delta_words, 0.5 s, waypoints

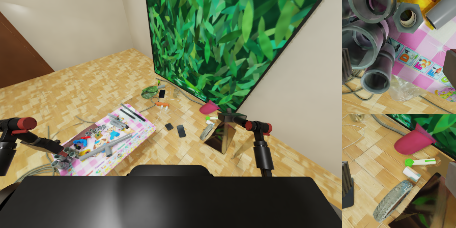R 406 652 509, 2 64 76, 100 -2 -1, 70. L -672 676 214, -1 100 -7, 98 0 -19, 69. Base. Camera 811, 1 79 61, 100 -1 0

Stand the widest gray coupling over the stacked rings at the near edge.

R right 0 tipaway 0 L left 41 up 35 away 4 tipaway 4 cw 5 tipright 1 close 1 B500500500
